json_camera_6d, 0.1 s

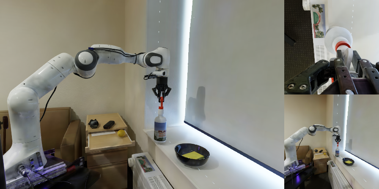R 133 39 1059, -1 98 21, 97 -4 26, 21. Camera 479, 1 -99 -13
{"arm": {"position": [0.133, 0.039, 1.059], "rotation": [-0.260, -0.207, 0.943, 0.966, -0.044, 0.256], "gripper": 0.021}}

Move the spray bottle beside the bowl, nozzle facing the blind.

{"arm": {"position": [0.132, 0.040, 1.043], "rotation": [-0.489, -0.201, 0.848, 0.871, -0.065, 0.487], "gripper": 0.000}}
